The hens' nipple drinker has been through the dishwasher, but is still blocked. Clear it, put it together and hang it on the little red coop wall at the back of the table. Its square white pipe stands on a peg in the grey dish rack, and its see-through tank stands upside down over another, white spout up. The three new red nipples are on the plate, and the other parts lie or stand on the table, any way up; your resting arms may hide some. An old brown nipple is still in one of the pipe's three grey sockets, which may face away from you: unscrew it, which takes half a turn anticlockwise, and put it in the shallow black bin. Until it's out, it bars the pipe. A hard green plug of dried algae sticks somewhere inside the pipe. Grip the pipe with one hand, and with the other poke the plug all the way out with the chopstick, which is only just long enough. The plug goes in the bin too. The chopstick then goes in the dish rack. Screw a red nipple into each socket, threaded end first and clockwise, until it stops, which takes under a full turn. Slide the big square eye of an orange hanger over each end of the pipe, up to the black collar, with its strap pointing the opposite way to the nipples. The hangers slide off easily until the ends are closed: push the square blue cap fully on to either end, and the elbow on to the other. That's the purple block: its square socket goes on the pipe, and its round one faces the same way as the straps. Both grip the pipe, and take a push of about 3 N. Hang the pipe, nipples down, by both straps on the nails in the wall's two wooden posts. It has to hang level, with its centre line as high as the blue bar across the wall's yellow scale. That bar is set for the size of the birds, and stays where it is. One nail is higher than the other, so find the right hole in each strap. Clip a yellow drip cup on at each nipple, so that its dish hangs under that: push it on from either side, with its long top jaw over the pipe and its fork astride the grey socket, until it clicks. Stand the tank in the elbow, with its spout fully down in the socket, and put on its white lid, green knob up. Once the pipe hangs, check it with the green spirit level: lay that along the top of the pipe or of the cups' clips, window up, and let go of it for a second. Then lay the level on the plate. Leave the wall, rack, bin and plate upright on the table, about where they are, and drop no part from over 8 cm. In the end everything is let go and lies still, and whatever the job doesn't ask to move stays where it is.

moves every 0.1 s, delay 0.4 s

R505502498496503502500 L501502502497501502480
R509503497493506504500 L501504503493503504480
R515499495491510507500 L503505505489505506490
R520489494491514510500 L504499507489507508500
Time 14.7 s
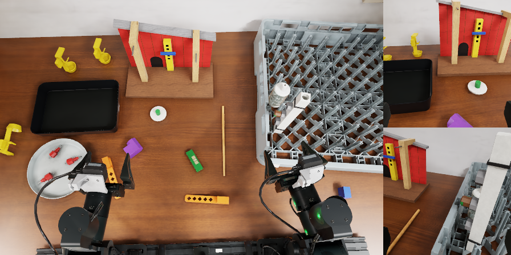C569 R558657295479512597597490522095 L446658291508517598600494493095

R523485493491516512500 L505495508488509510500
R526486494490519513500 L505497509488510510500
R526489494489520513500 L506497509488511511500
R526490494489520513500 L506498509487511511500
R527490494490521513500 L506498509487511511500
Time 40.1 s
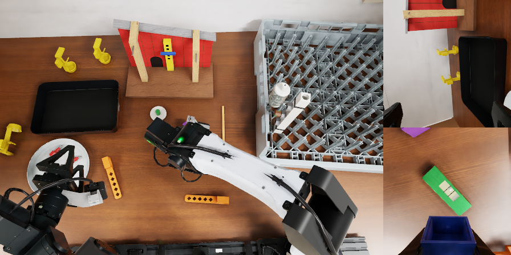C569 R498682292507599514599495484030 L433647287507539592499592461075

R473509511500491502490
R472508511500492503490
R470510511500492503490
R476509507500494503490
R481508504500495503490
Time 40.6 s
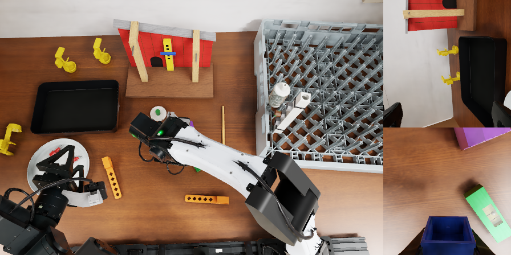C569 R489688298506599515600495495030 L433647287507539592499592461075

R484507504500496504490
R484507504500497504490
R486507502499498503490
R488505501499498503490
R488504501499499503490
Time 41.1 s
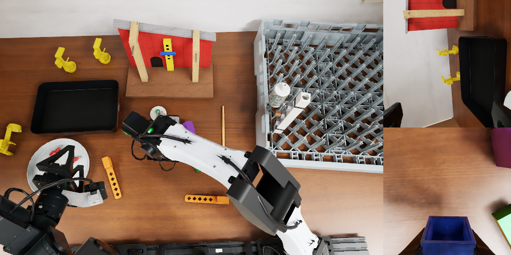C569 R483693301505599516600495501030 L433647287507539592499592461075

R489504501499499503490
R490506500499499503490
R490506500499499503490
R492504499499499503490
R493503498
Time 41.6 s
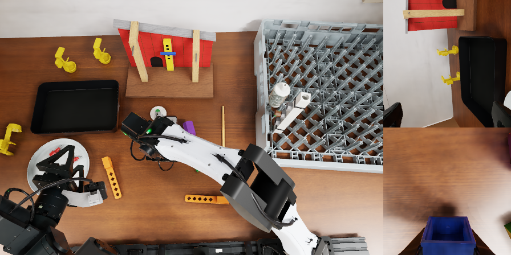C569 R482696302505599515600494503030 L433647287507539592499592461075

R494503497
R495503497
R495503497
R495503497
R496503497
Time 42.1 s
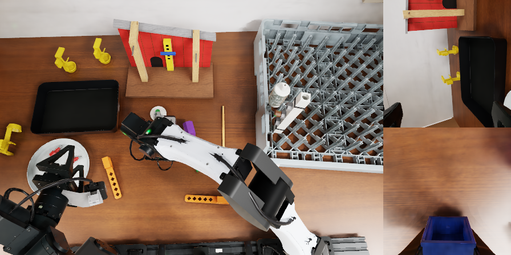C569 R480697302503599516600496503030 L433647287507539592499592461075

R497502498
R498500499
hold
hold
hold
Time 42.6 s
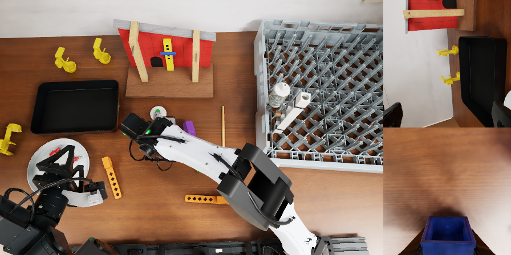C569 R480698302502599515600497503030 L433647287507539592499592461075

R499499501501500500535
R499499500501500500535
R499499500501500500521
hold
hold
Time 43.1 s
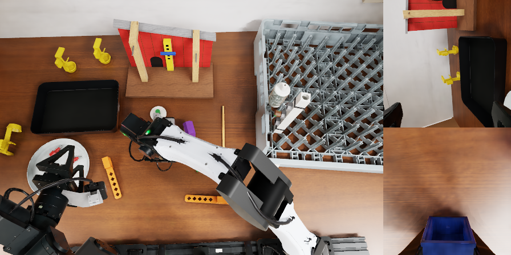C569 R479698301502599514600497504043 L433647287507539592499592461075

R501499502
R501498502
R501497502
R501491501
R501485500
R501472498
R499460498
R505452501502501503500
R511447504503501505500
R523452509503502505477 L499500500
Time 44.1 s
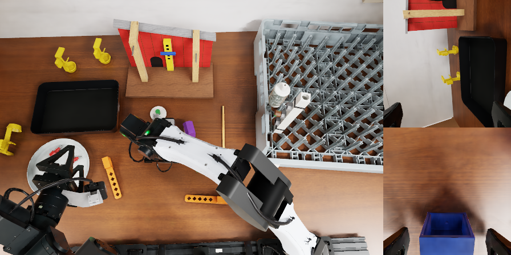C569 R480697300504599513600495504064 L433647287507539592499592461075

R533461512502501505477
R537476510500501503488 L499501500
R541488510498501501500
R540493510497500502500
R542494511497500502500
